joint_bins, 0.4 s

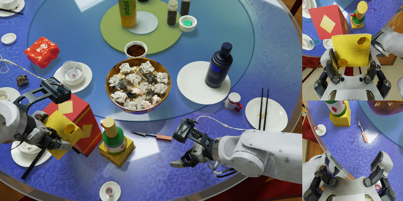R joints -121 49 120 -128 39 5 16, 389 -66 148, 41 58 -70, 74 -67 -12, 125. L joints 109 41 -123 -92 -45 -29 -76, 419 271 336, 22 -26 -94, -76 -65 1, 96. Camera 137 77 900, 51 -9 -85, -18 -98 0

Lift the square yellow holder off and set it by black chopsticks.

98 146 144 122 130 162 79 255 107 105 152 110 144 121 129 113
